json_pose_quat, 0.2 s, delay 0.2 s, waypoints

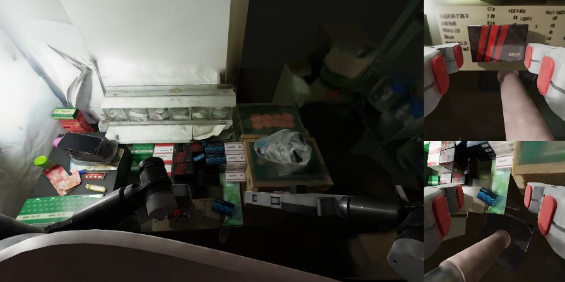R 351 -102 209, 28 51 -82, 32 -85 -42, 106. L 268 199 42, 0 0 -100, 23 -97 0, 106. Base. Head 12 54. Camera 79 17 878, 56 12 -82, 21 -98 0
{"right": {"position": [0.351, -0.102, 0.209], "rotation": [0.244, -0.945, -0.124, -0.179], "gripper": 0.106}, "left": {"position": [0.268, 0.199, 0.042], "rotation": [0.000, 0.993, 0.114, 0.001], "gripper": 0.106}, "base": [0.000, 0.000, 0.000], "head": [0.209, 0.941]}

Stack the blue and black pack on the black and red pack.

{"right": {"rotation": [0.242, -0.946, -0.122, -0.178]}, "left": {"position": [0.268, 0.200, 0.046], "rotation": [-0.001, 0.994, 0.113, 0.001]}}
